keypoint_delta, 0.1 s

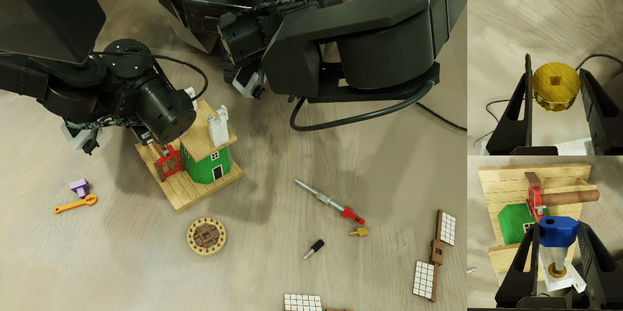R -156 444 364, -16 96 22, -57 -27 78, 33. L 112 448 476, 22 97 14, -57 1 82, 38. Camera 642, 0 82 58, 100 0 0

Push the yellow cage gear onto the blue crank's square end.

R503500501482491526520509475 L500500500522500468478501532
